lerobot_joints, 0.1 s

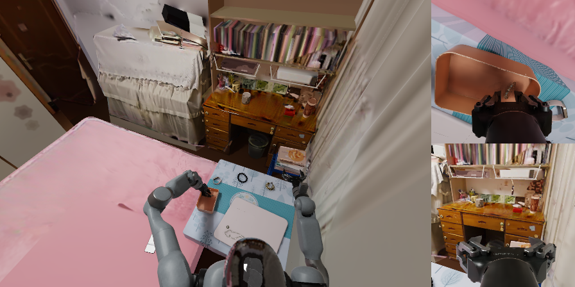R joints -59 64 34 103 28 -34 5, 654 -394 281, 97 -9 -24, -9 -100 0, 102. L joints -16 -59 101 -54 120 -3 -45, 591 166 15, 4 -41 -91, 99 11 -1, 30. Camera -46 66 1332, 66 4 -75, 2 -100 -3
{"right_j1.pos": -59.5, "right_j2.pos": 63.6, "right_j3.pos": 34.2, "right_j4.pos": 102.5, "right_j5.pos": 27.7, "right_j6.pos": -34.5, "right_j7.pos": 5.5, "right_grip.pos": 100, "left_j1.pos": -15.9, "left_j2.pos": -58.7, "left_j3.pos": 101.3, "left_j4.pos": -54.2, "left_j5.pos": 120.3, "left_j6.pos": -3.3, "left_j7.pos": -45.0, "left_grip.pos": 29}

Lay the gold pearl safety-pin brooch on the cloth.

{"right_j1.pos": -59.5, "right_j2.pos": 63.6, "right_j3.pos": 34.2, "right_j4.pos": 102.5, "right_j5.pos": 27.7, "right_j6.pos": -34.5, "right_j7.pos": 5.5, "right_grip.pos": 100, "left_j1.pos": -15.5, "left_j2.pos": -58.8, "left_j3.pos": 101.2, "left_j4.pos": -54.0, "left_j5.pos": 120.2, "left_j6.pos": -3.0, "left_j7.pos": -44.7, "left_grip.pos": 26}
